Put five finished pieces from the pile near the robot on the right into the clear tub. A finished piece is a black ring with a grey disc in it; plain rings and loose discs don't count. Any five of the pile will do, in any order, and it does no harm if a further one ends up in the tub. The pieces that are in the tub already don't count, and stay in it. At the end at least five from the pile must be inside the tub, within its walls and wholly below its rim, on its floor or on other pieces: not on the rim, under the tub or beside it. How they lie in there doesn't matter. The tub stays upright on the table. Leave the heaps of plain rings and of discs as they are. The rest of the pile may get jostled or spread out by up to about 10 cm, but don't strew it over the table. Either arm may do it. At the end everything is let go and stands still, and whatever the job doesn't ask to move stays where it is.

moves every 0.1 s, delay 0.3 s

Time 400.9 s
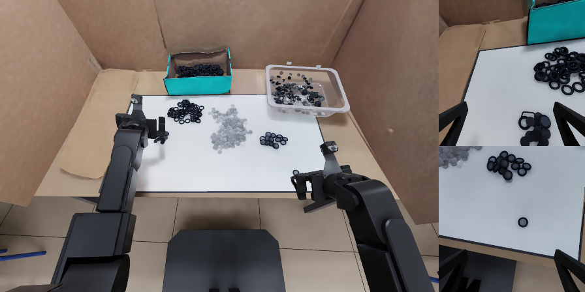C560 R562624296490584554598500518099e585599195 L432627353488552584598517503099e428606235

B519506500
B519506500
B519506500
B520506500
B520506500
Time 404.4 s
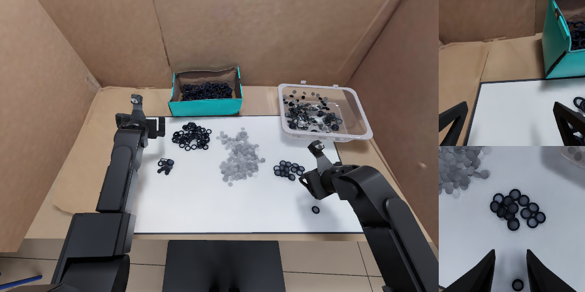C560 R564634299484592536589498545030e597597206 L432627353488552584598517503099e428606235

R496520509
R496514508
R496506507
R494502505
R493500505
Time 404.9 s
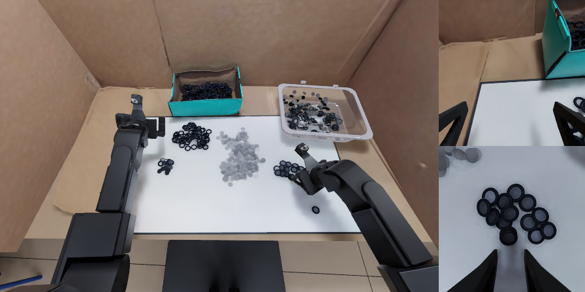C560 R564646302484594529587499550030e601596215 L432627353488552584598517503099e428606235

R493499505
R494499505
R493499505
R495499504
R497499502
hold
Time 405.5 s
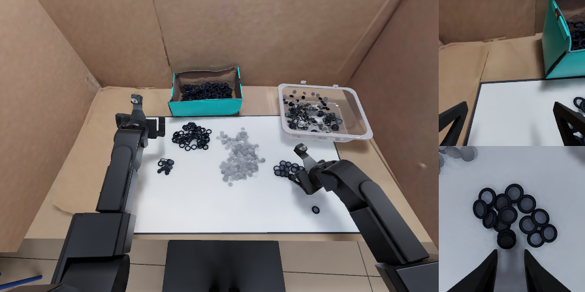C560 R563647303484594529587499550030e601596216 L432627353488552584598517503099e428606235

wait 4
R499502501
R497505502
R496507502
R496506502
R498505502
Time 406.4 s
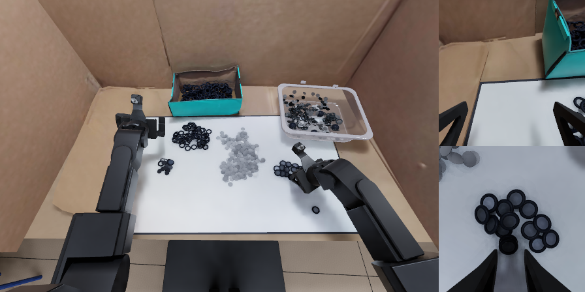C560 R563647304484594530587499550030e600597216 L432627353488552584598517503099e428606235

R499505502
R499504501
R500504500
R500501500
hold
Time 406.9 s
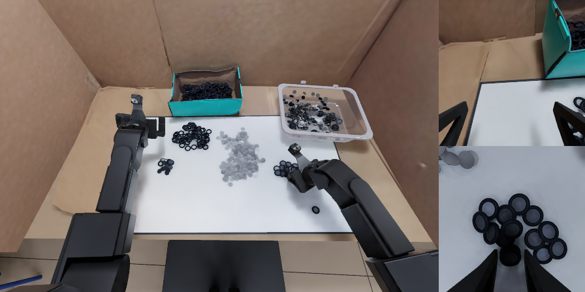C560 R561651305484594530587499550030e599598218 L432627353488552584598517503099e428606235

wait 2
R500499500500500500495
R500499500500500500495
R500499501500500500492
R501499501500501500492
R501499500500501500492
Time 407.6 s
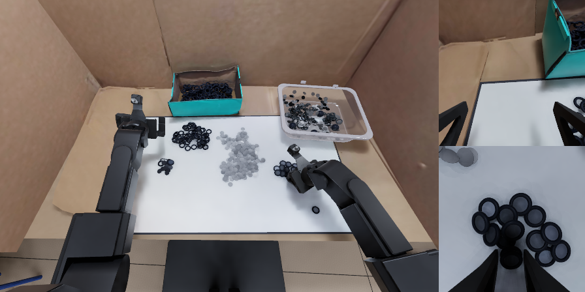C560 R561651305484594529586499551026e598598218 L432627353488552584598517503099e428606235

R501499500500500500492
R501499500500500500495
R501499500500500500506
hold
hold
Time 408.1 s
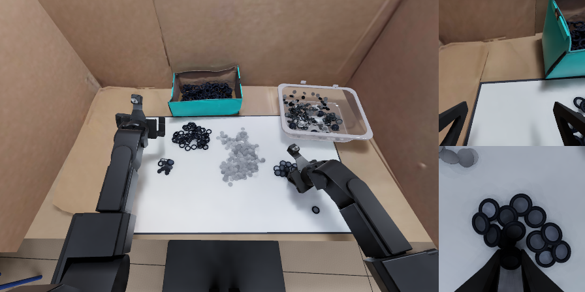C560 R561651305484594529586499550023e598598218 L432627353488552584598517503099e428606235

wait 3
R500488500
R501477500500501500500
R502455505504505502500
R504438509508509503500
R512437523510511503500
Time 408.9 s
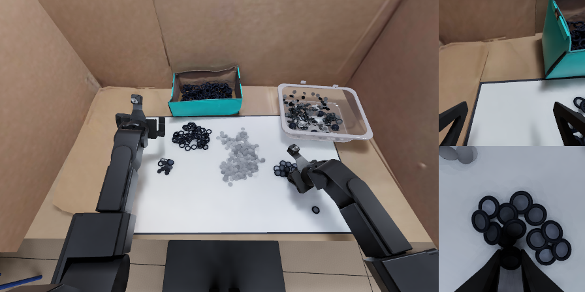C560 R561650304484595527587500550023e598598219 L432627353488552584598517503099e428606235

R518445533509511503500
R527463548509512503500e512493531
R533477556510512503500e514491535
R543495552503511499500
R543502550498513500500
